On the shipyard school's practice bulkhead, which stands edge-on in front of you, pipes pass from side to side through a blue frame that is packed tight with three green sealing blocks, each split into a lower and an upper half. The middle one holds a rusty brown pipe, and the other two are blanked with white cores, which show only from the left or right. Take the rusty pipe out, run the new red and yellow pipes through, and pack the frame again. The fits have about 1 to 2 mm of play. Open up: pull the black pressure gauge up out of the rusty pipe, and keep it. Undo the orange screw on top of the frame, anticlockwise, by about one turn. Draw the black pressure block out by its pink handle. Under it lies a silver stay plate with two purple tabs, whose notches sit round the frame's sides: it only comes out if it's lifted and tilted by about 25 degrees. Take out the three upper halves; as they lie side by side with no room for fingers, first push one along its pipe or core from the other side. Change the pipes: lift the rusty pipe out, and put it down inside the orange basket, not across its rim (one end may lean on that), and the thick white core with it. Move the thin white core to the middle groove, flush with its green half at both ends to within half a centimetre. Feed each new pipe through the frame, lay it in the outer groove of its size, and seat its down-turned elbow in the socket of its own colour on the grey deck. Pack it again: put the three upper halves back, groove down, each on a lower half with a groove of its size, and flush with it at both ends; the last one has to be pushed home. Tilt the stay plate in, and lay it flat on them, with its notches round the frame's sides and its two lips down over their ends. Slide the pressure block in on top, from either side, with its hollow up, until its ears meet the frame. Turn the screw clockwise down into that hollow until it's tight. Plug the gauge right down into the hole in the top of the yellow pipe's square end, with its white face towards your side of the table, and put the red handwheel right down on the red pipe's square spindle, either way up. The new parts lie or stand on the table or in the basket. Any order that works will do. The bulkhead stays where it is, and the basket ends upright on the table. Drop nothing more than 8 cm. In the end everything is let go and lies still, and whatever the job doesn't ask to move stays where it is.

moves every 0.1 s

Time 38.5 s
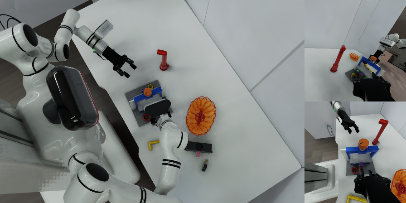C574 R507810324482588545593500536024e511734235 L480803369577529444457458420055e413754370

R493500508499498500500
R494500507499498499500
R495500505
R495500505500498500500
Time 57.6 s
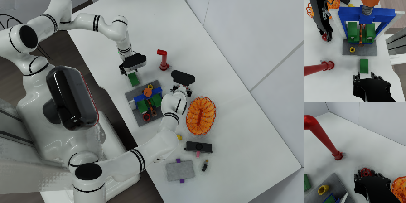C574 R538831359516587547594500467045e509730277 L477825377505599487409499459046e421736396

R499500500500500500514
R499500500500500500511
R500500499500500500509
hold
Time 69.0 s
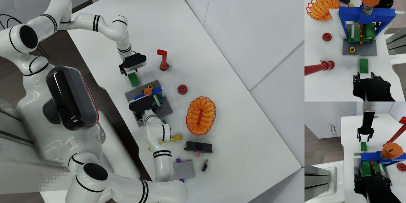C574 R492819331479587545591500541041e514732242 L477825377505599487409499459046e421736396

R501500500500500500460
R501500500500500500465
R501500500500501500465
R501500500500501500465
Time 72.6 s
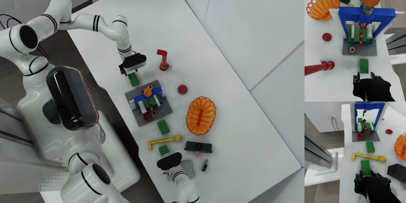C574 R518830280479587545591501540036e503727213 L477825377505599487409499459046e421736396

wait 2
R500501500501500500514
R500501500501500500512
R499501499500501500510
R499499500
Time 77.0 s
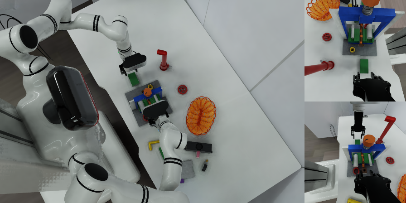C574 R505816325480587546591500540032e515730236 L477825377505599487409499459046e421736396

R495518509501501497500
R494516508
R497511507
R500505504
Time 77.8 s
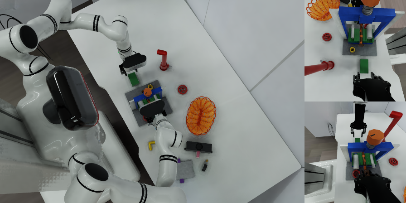C574 R504822328482587547592497540020e512734239 L477825377505599487409499459046e421736396

R500500500500500500481
R500500500500500500481
R500491499
R500482499
R509485485
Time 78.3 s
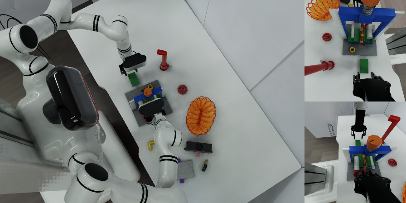C574 R503818327481586547591498540020e513732237 L477825377505599487409499459046e421736396

R516493471
R514499473
R514497476
R517496474500502500490
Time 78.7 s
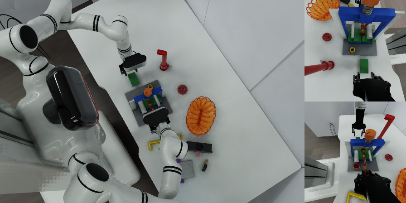C574 R508816317481586547591498541020e513728229 L477825377505599487409499459046e421736396

R519498474499504500490
R525498486500508500490
R534496496500512500490
R539496498500513499490
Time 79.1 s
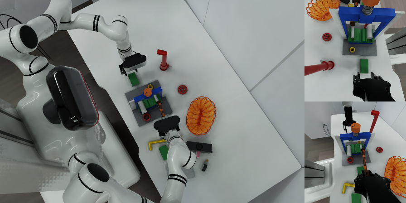C574 R519815312487587548596498529020e513726225 L477825377505599487409499459046e421736396

R537495500500513500490
R538495500500514500490
R536495501500513500490e500502503
R536497501500513500490e500503504
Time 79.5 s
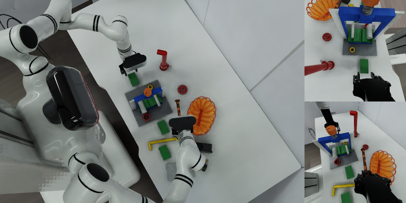C574 R534814312497587550600498509020e513726226 L477825377505599487409499459046e421736396

R533499501500513500490
R530499502500511500490
R520498503501507499490
R514502503501506500490
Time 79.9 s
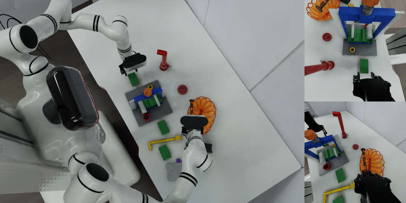C574 R544814312504587550600499495020e514726228 L477825377505599487409499459046e421736396

R514505502501506500490
R515505501500506500490
R511503503500505500490
R510502503501504499490
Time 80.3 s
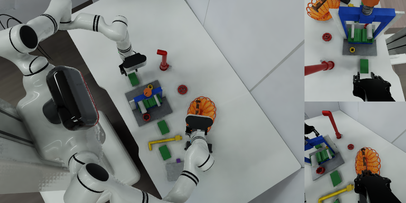C574 R549816312507587549599499487020e514727230 L477825377505599487409499459046e421736396

R508501502501503499490
R507501501500503500490
R507502500
R506501502500502500490
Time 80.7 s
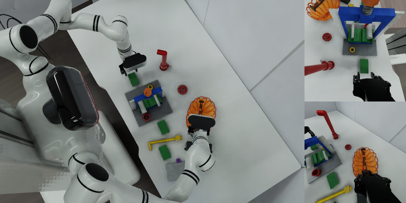C574 R552817312509587549599499483020e514728231 L477825377505599487409499459046e421736396

R506501502500503500490
R505500502
R503500501
hold
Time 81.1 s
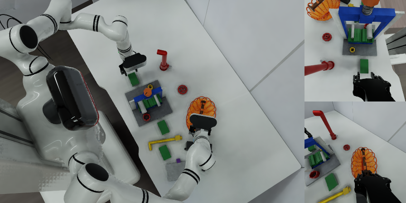C574 R553817313510587549598499481020e514728232 L477825377505599487409499459046e421736396

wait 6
R500506500
R500511500
R498512500
R498509500
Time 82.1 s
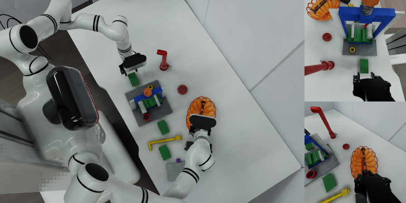C574 R554821313511587549598498482020e514730233 L477825377505599487409499459046e421736396

R498508500
R499507500
R498507500
R499506500
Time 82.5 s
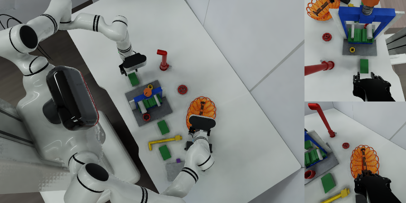C574 R554823313511587549598498482020e513731234 L477825377505599487409499459046e421736396

R499506500
R499504500
R499502500
hold
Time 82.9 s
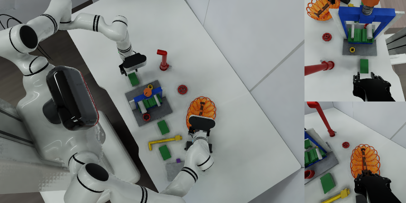C574 R554825313511587549598498482020e513732235 L477825377505599487409499459046e421736396

hold
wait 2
R499500500501500500514
R499500500501500500512
R499500500500501500510
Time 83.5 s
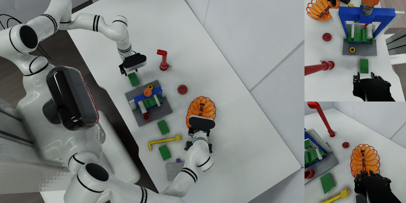C574 R553825313511586549598499481030e513732235 L477825377505599487409499459046e421736396

hold
hold
hold
hold
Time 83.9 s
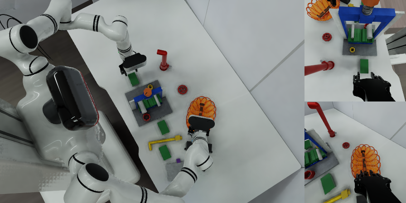C574 R553825313511586549598498481031e513732234 L477825377505599487409499459046e421736396

R497484495500499500500
R493469491499498500500
R484474494497495499500
R474487500496491499500
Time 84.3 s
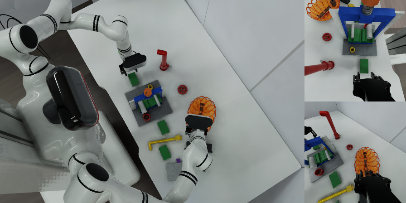C574 R547816312508587549599498486031e514727229 L477825377505599487409499459046e421736396

R466493506496489500500
R481494504498494500500
R480494506498493499500
R472495506497491499500
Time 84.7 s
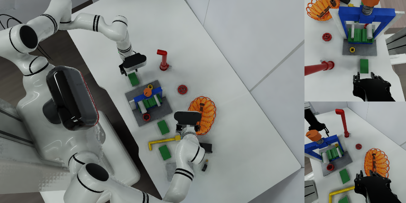C574 R536813315502589546600498498031e515725229 L477825377505599487409499459046e421736396

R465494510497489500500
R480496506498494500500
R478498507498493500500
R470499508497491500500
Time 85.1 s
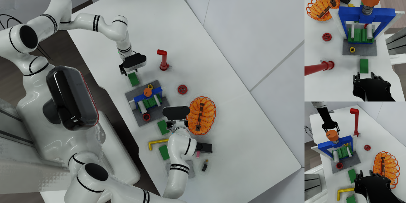C574 R526812317497591542600499509031e516725232 L477825377505599487409499459046e421736396

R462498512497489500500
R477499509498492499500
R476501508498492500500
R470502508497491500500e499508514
